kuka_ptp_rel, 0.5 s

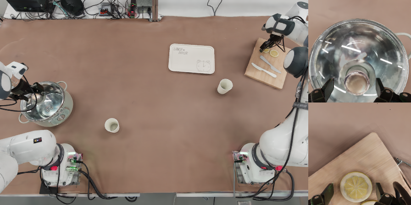R joints -13 52 -6 -76 7 128 -50, 705 -747 28, -1 0 -100, 50 -86 0, 74. L joints 15 -37 6 -168 4 132 -4, 285 636 187, 0 0 -100, 37 -93 0, 73. Camera -83 8 1068, 36 1 -93, 0 -100 -1

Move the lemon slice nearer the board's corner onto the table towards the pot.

R: PTP_REL {A1 0.02, A2 0.50, A3 0.02, A4 0.06, A5 0.04, A6 0.38, A7 0.02}
R: GRIP(74.2)
L: PTP_REL {A1 -0.11, A2 0.05, A3 0.19, A4 -0.08, A5 0.18, A6 0.10, A7 -0.05}
L: GRIP(73.5)
